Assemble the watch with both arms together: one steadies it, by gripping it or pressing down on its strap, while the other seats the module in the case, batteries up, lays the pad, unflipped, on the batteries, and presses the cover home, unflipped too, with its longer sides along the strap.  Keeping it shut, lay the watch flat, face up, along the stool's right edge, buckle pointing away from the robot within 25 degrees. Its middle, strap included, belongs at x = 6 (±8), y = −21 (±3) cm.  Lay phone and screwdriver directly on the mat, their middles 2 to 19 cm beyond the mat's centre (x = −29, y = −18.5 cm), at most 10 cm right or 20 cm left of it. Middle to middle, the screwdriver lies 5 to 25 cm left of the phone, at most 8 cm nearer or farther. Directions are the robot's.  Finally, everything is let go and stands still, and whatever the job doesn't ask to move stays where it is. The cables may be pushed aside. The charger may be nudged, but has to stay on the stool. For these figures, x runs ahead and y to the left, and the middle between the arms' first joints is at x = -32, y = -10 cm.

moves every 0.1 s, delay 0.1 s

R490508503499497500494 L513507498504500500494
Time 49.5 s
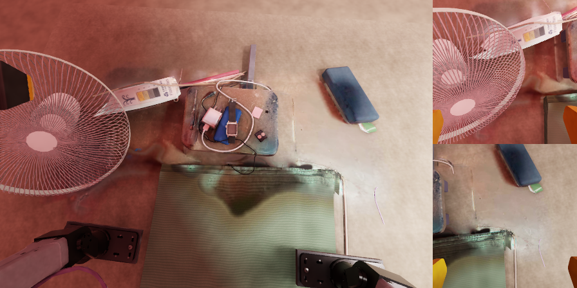C575 R597561272507588547599500485093 L418560292504589546599501490093

R480516507497493499494 L525515495508500499494
R472523509497491498495 L536519492512499499500
R478516508499493498500 L526506495513497499500
R480514509500495498494 L523501501516495499494
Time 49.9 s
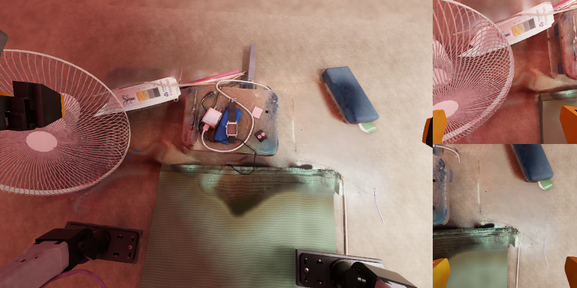C575 R590567273503591542600499494088 L427568289507588547599500485088

R479513510501495498494 L524505504517494499494
R473518512500492498495 L531513500517494499500
R479513509500495498500 L523506501515494498500
R480513510501495498491 L520501504517492497494
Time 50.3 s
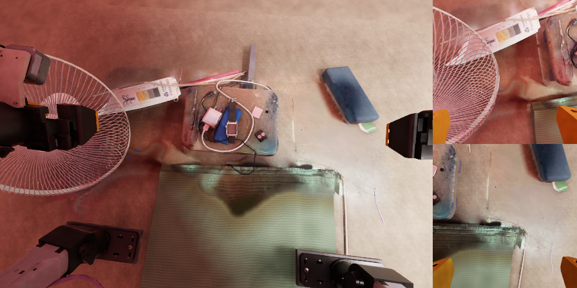C575 R582573275501592540600498503081 L438574286508582556599502483082

R479517512500494498494 L522503505518491497494
R473523513498492498500 L530510501518493497500
R479518511498495499500 L522504502515492497500
R479519512499495499494 L519501505517490496494
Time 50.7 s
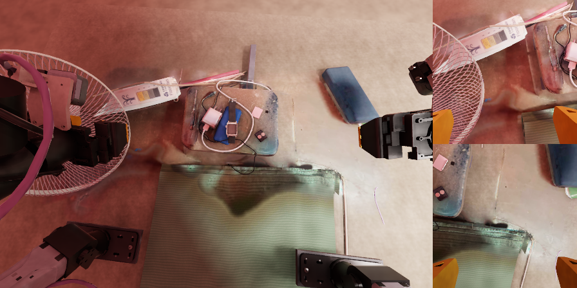C575 R574579278499593538599497513074 L448580284508576565598504483077

R478520512499494498494 L522501505518490495494
R472524512498492498494 L529508501519492495495
R478520511498494499500 L520502503516492495500
R479520511498495499491 L520501505517491495493
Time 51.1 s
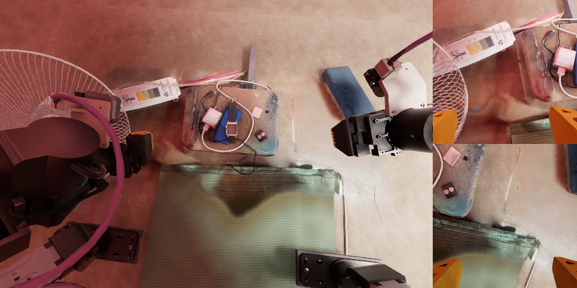C575 R567585280496594535598496522068 L458586281509568573598505483070

R477520512498494498492 L523503505518491495494
R471524512497492498495 L531511501518492496500
R477521509497494498500 L523507502515492496500
R479521509498494499494 L522503504516491494494
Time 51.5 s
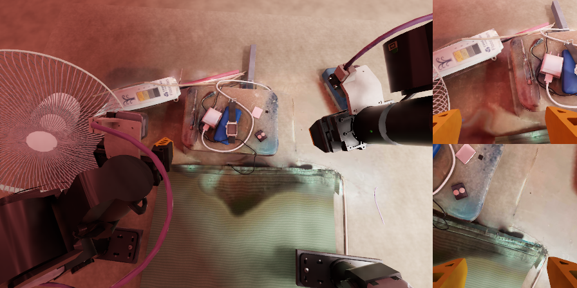C575 R559592284495595531595495530060 L467591280508559580599507485064

R477521509498494498494 L525503503517492493494
R472525511497492498495 L531510499518494494500
R477522508497493498500 L523507500514494495500
R477521509497493498492 L523504501515493494494
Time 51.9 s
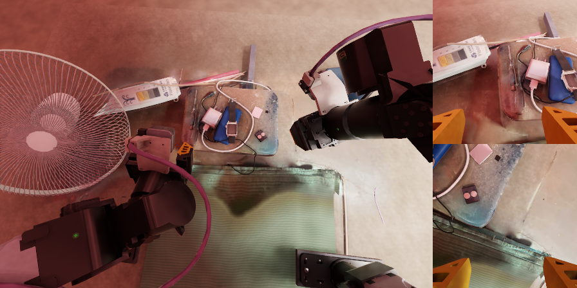C575 R551599286494596527592495538053 L477597278508549587599507487058

R475519510498492499494 L526503500517493493494
R470523511497490498500 L533510497518494495500
R475516511499491499500 L523506498515495495500
R475513513500491500494 L522504499515494494494
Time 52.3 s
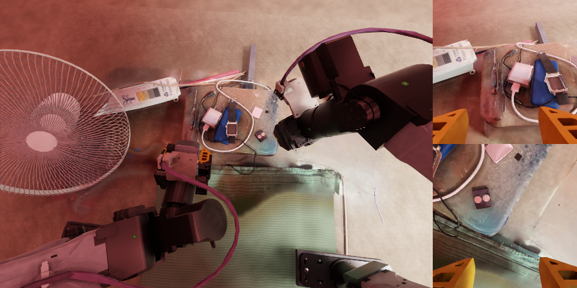C575 R544607288494597521589496545047 L487603277508539592599507488052

R474512514500490500494 L525502498516494493494
R469516515499489500494 L532510495517495495500
R474514510499490500500 L526504497514496494500
R479517507497492499500 L529498500517495492494
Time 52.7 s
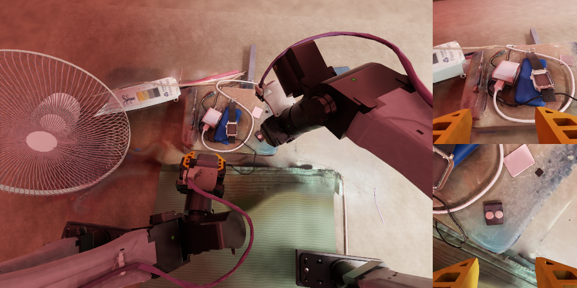C575 R538613291494598519585495553040 L495611275508529595599509489047

R482518506496494499500 L532497502519495491494
R483518506496495499500 L531502501518496494495
R487522501494496498500 L525505505513496495500
R492520499494497498500 L520499509509496493500
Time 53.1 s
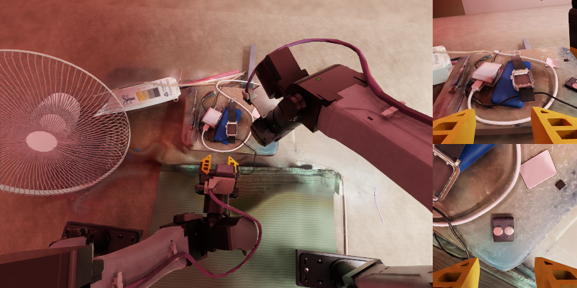C575 R534620292495599514582496557040 L503617274508516598599508491040

R494518499494498498500 L518498512506496493500
R495512499496498499500 L512498509504497495500
R495506500498498500500 L504502511503496498500
R494501500 L501504512502497499500
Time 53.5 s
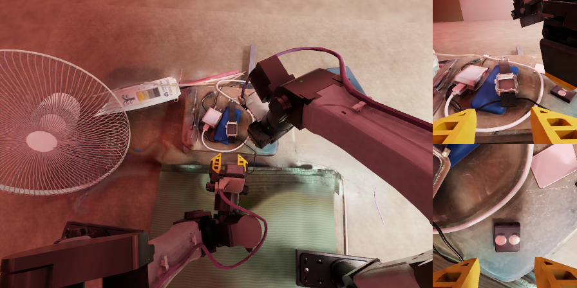C575 R533626292497600509582497557040 L509618276509510599600503491039

R494500500 L500506513502497500500
R495500499 L501506512
R495500499 L503505510
R496500499 L504505509
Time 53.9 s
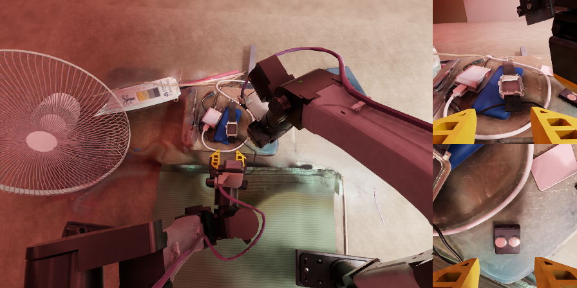C575 R533626292497599510582497558040 L508620279506509599600503494039

R497500498 L504506509
R499501497 L504507509
R499501498 L504505507
R499501498 L505503505
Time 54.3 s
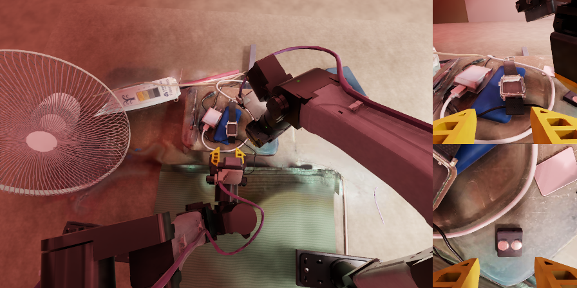C575 R532626293497599510581497559040 L508622281505508600600502495039

L505502503
R500500498 L504502503
R501500498 L504503503
L503503503
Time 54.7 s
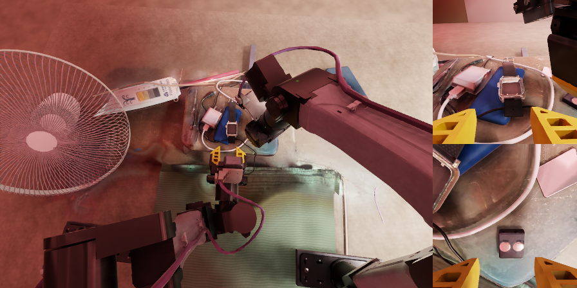C575 R532626293496599510581497559040 L509621282506508600600502494039

L503503502
L501502501
hold
hold
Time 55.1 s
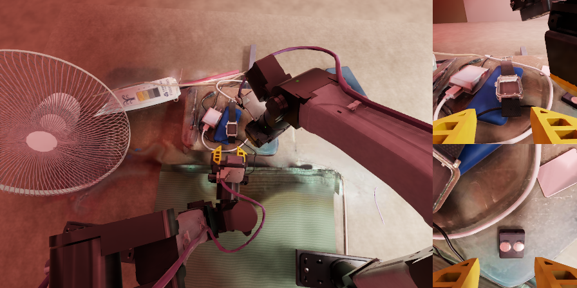C575 R532626293496599510581497559040 L509622282506508599600503494039

hold
R503502501498501499500 L502500507
R504504503496501498500 L504501514
R505508503495501498500 L505502519
R505510501495501498500 L505502518500499500500
R505509498495501498500 L505501513
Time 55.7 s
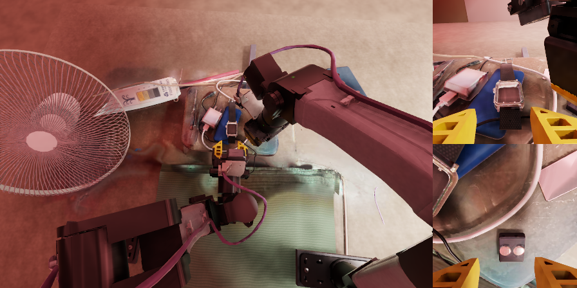C575 R531627293497600507581498559040 L510623287504508600600502495039

R506509499496501498500 L505502507
R505509500497501498500 L504504504
R506510499497501498500 L503506503
R505507500498501499500 L502505502
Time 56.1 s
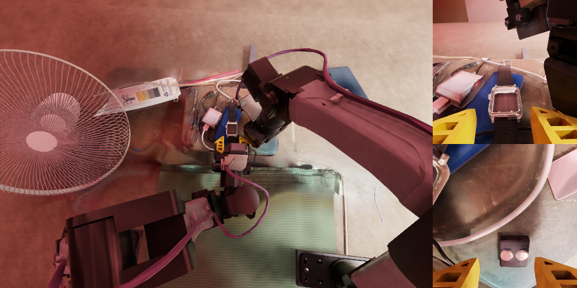C575 R532630292499600503581499559040 L511624290504509600600503496039

R505506500498501499500 L501505501
R505506500 L501505500
R505507499498501499500 L501507500
R505507500 L501505500
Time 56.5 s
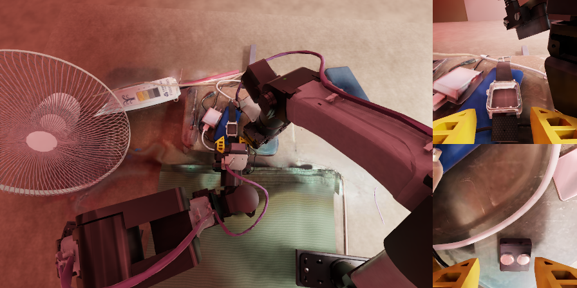C575 R532631292500600502580499559040 L511626290504509600600503495039

R505505500 L501502500
R505504500 L500502499
R505503501 L500502499
R504503501 L500502499
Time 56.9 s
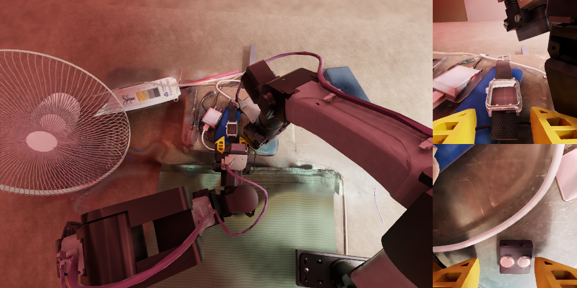C575 R532632292500600501580499559040 L512626290504508600600502495039

R504503500 L500502499
R503502500 L500502499
R502501500 L500502499
L500502499
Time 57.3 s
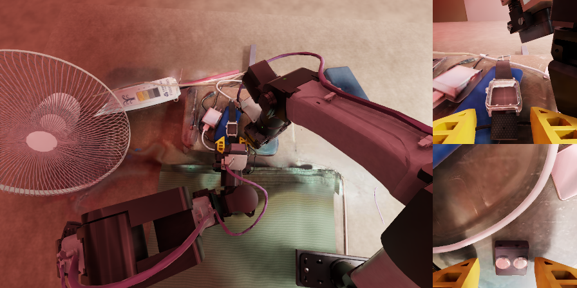C575 R533633292500600500581499559040 L512626290504508600600502495039

L500502499
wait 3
R500501499499500499495 L499502500500500501495
R500501499499500499495 L499502500500500501495
R500500499500500500490 L500501500500500500490
R500499500500500500490 L501501500499501501490
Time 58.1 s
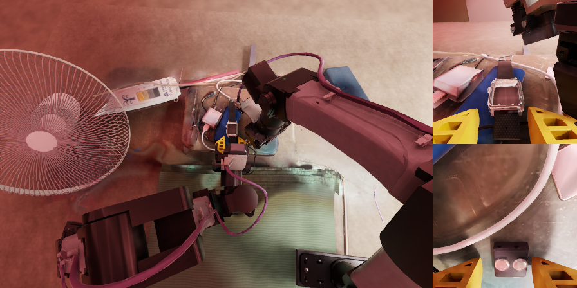C575 R533633292501600500581500559034 L511626290503508600600502497033

R500498500500500500490 L501502500499501501490
R500498500500500500490 L501501500499501501490
R500498500500500500490 L501501499499501501490
R500498500500500500490 L501501500499501501490
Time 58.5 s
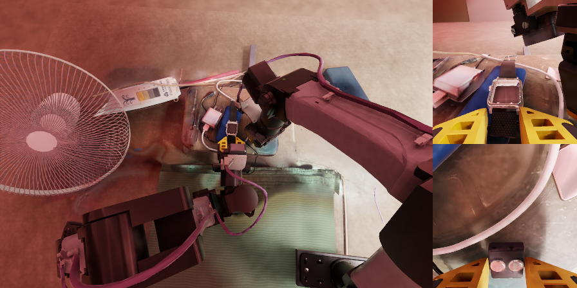C575 R533633292501600500581500559024 L511626290503508600600502497021

R500498500500500500495 L501501500499501501495
R500498500500500500495 L501501500500501500495
R499488502503500501495 L501500500500501500495
R498480504505500502505 L501500500500501500505
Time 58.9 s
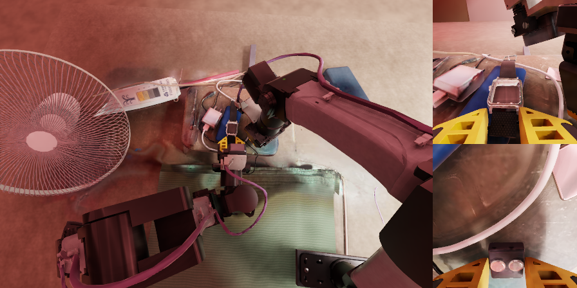C575 R533633292501600500581500559024 L511626290503508600600502497021

R498474505507500503500
R497474505507500503500
R497471507508500504500
R497473507508501504500
R497474506508500504500
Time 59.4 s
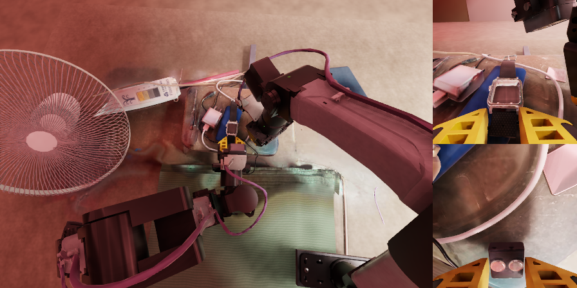C575 R533630292500600502581499559024 L511626290503508600600502497021

R497475506508500504500
R497476506507500503500
R497478506507500503500
R497478506507501503500
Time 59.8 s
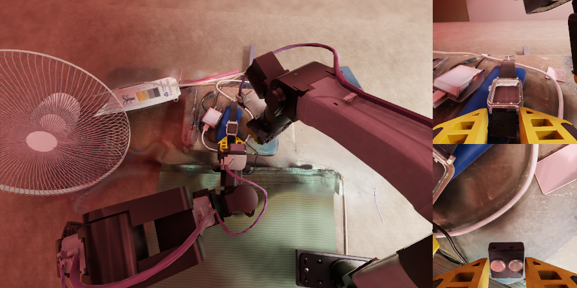C575 R533626293498600505581498559024 L511626290503508600600502497021

R497478506507500503500
R497479506507500503500
R497482506506500503500
R497484506506501503500
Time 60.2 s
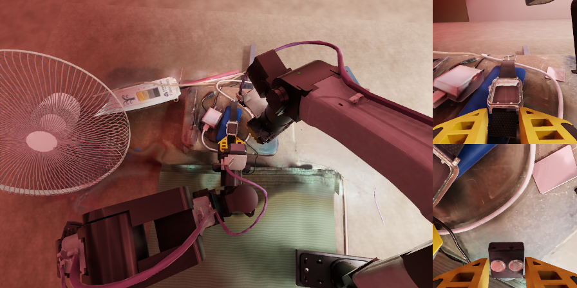C575 R533624293497600507581498559024 L511626290503508600600502496021

R497485506505500503500
R497485506505500503500
R497486505505500502500
R498490505504500502500
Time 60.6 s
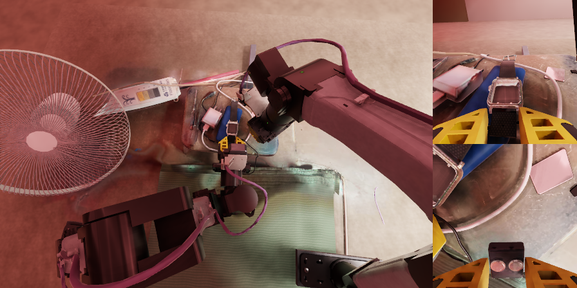C575 R532622293496600509581498559024 L511626290504508600600502496021

R498495504
R498499503
R499501503
R499500503
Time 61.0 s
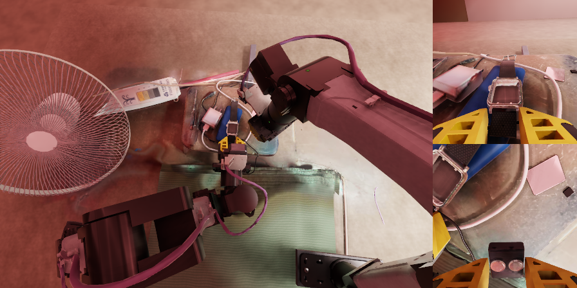C575 R532620294495599511581497559024 L511626290504508600600502496021

R499501503
R499501502
hold
hold
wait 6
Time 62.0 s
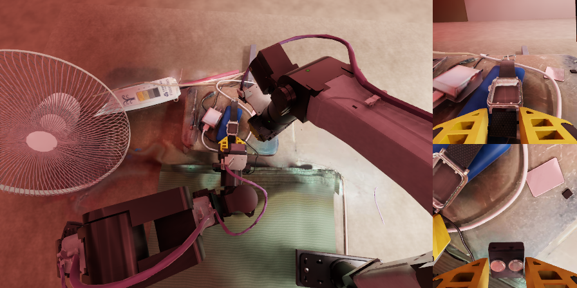C575 R532620294495599511581497558025 L512627290504508600600502496021

R492500501499508500500
R485499502497515500500
R479500502496521500500
R477508496492525499500
R479515487488526497500
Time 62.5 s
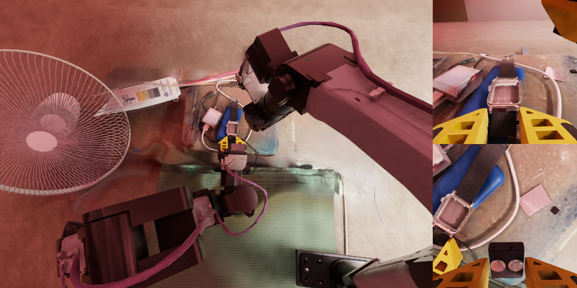C575 R527615300492598518588499547024 L512627290504508600600502496021

R481516485487527496500
R482513487487528496500
R483511488488528496500
R484513487488528496500
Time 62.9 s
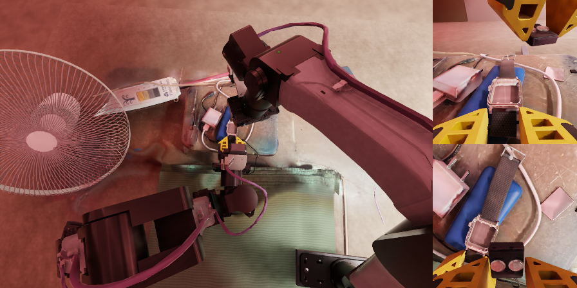C575 R518615301492599514597504525025 L512627290504508600600502496020

R487515484487527496500
R493517483488521495500
R496521482488515494500
R499523482488511493500
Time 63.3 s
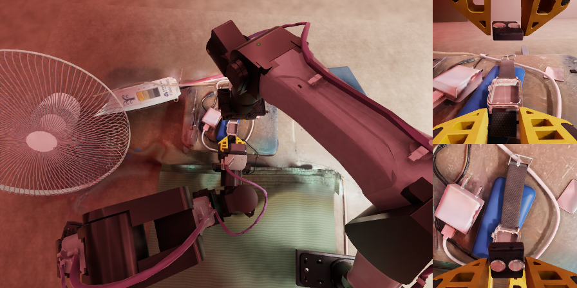C575 R513615302493599512600507503025 L512627290504508600600502496020

R499523483489507493500
R501524483490505493500
R503523483490503493500
R504524483490502493500
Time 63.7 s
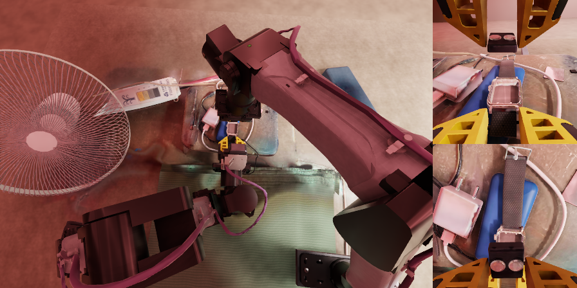C575 R512617302495599509600505495025 L512627290504508600600502496020

R504525484490501493500
R504523484491500493500
R504520484492500494500
R503516485492500494500
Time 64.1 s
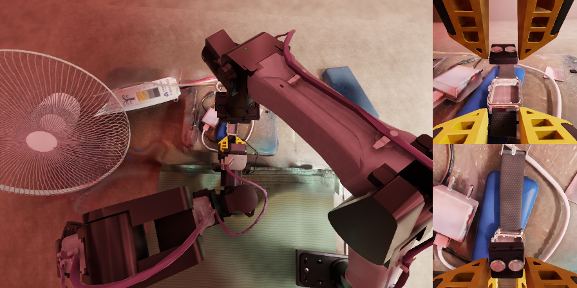C575 R512620301496600507600504495025 L512627290504508600600502496020

R503516485492500494500
R503516485492500494500
R504516484492500494500
R504514485493500495500
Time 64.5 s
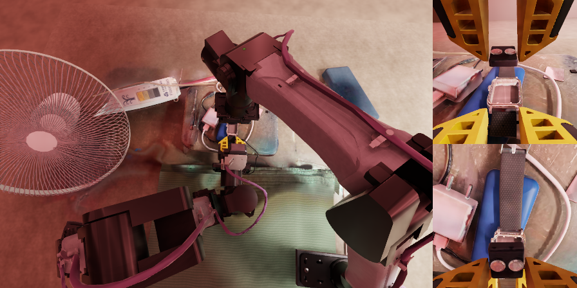C575 R512621301498600505600503495025 L512627290504508600600502496020

R503509490496500496500
R503504494498500498500
R503503497
R503503498
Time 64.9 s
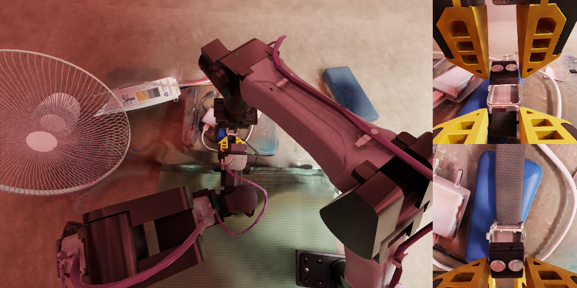C575 R512623298500600501600500495025 L512627290504508600600502496020

R503503498
R502502499
R501501500
hold
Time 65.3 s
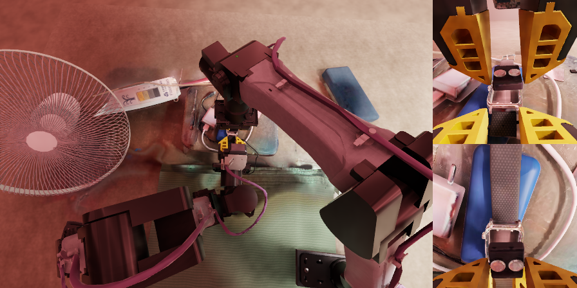C575 R513624297501600500600499495025 L512627290504508600600502496020

hold
R499502501501505501500
R497505502502510501500
R496504503502510502500
R494503506503507502500
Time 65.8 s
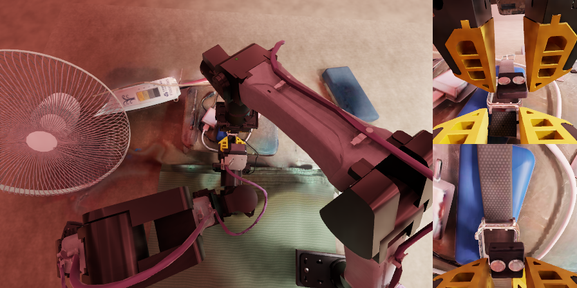C575 R513626296502600498599497490025 L512627290504508600600502496020

R493503507503503502500
R494504507503502502500
R494504506503501502500
R494504506503500502500
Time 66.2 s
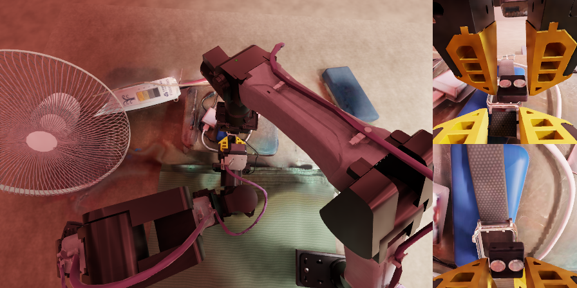C575 R513626296502600498599497486025 L512627290504508600600502496020

R494503506
R494502506503500502500
R494502506503500502500
R494502506503500502500
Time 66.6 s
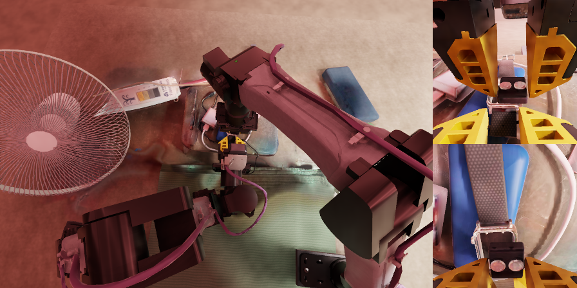C575 R513627296502600498599497485025 L512627290504508600600502496020

R494501505
R496501504
R498501502
hold
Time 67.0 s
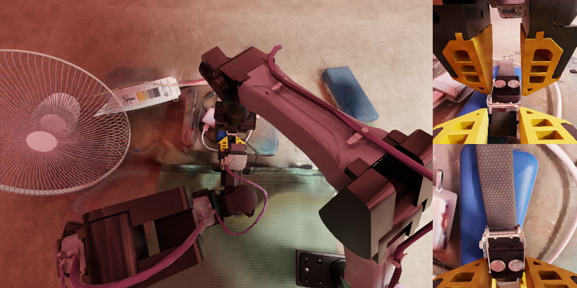C575 R512627297501600500599499486025 L511627290504508600600502496020

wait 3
R500500500
hold
R500501500499500499500
R500502500
hold
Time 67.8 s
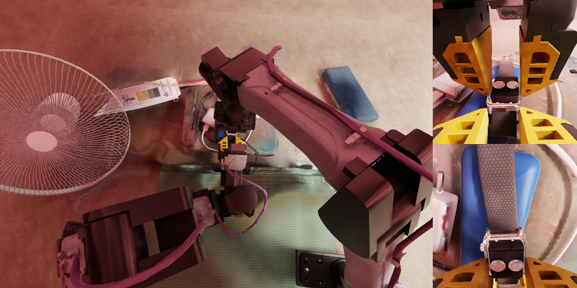C575 R512627297501600500599499485025 L511627290504508600600502496020

hold
R500500500499500500514
R500501500499500500509
R501501499499500500505
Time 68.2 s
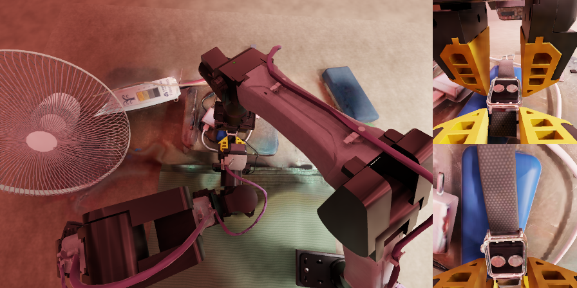C575 R512628297501600500599499485032 L511627290504508600600502496020

hold
R501496500
R500496500
R501496500
R500487501502500501500
R499477502505500503500
R499468503506500504500
R498460504508500506500
